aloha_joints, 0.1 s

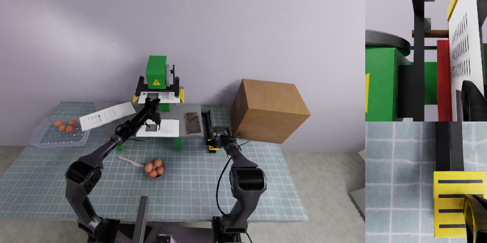R joints 0 99 -62 6 27 -5, 417 -288 85, 47 1 -88, 2 -100 0, 0. L joints -26 108 -90 24 -16 72, 545 52 309, 87 -49 0, 0 0 -100, 2. Camera -69 -65 893, 63 -2 -78, 0 -100 3
[-0.446, 1.879, -1.567, 0.410, -0.276, 1.251, 0.02, 0.004, 1.721, -1.077, 0.105, 0.470, -0.086, 0.00]

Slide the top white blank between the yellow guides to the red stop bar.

[-0.446, 1.892, -1.572, 0.416, -0.273, 1.251, 0.33, 0.004, 1.721, -1.077, 0.105, 0.470, -0.086, 0.00]
